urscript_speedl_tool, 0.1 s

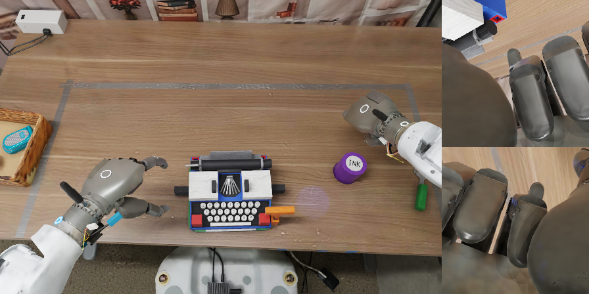R 346 679 382, 52 80 29, 38 9 -92, 37, tips -65 -140 231, -61 -186 232, -30 -138 134, -6 -138 134, 8 -149 123. L -136 642 213, 31 94 14, -10 -11 99, 78, tips -78 121 222, -78 215 222, -35 150 122, -17 156 123, 5 158 114. Camera 778, -1 90 44, 100 1 0

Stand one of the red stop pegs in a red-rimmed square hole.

speedl(in_tool([0.035, -0.017, 0.114, 0.10, 0.65, -0.20]), a=5) # right
rq_move(148) # right
set_thumb([0.000, 0.000, 0.000]) # right
set_index([0.000, 0.000, 0.000]) # right
set_middle([0.000, 0.000, 0.000]) # right
set_ring([0.000, 0.000, 0.000]) # right
set_little([0.000, 0.000, 0.000]) # right
speedl(in_tool([0.000, 0.000, 0.000, 0.00, 0.00, 0.00]), a=5) # left
rq_move(37) # left
set_thumb([0.000, 0.000, 0.000]) # left
set_index([0.000, 0.000, 0.000]) # left
set_middle([0.000, 0.000, 0.000]) # left
set_ring([0.000, 0.000, 0.000]) # left
set_little([0.000, 0.000, 0.000]) # left
